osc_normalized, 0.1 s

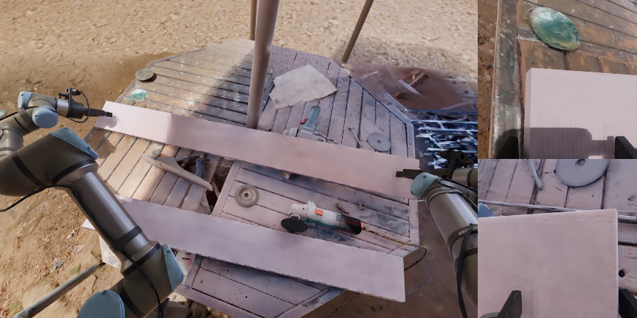R 737 -450 100, 37 43 -82, 22 -90 -38, 88. L 671 872 33, 59 -45 -67, -14 -87 46, 87. Camera 125 2 901, 51 18 -84, 33 -94 0

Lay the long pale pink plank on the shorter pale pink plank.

[0.000, 0.008, 0.001, 0.000, 0.000, 0.000, -1.00, 0.002, -0.011, -0.002, 0.000, 0.000, 0.000, -0.99]
